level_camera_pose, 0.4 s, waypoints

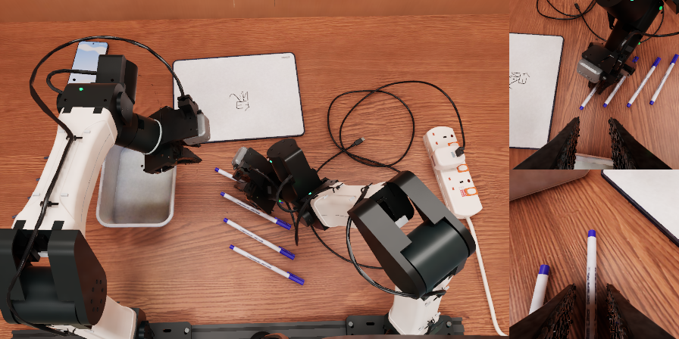R -28 892 311, -67 66 33, 45 2 89, 25. L -109 728 310, 64 76 6, 10 -1 -99, 25. Camera 905, 0 93 35, 100 0 0
R493723328433566533545502589025 L473682327564576506510499401025

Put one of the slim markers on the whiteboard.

R493723328433566534546501589000 L473682327564576506510499401024
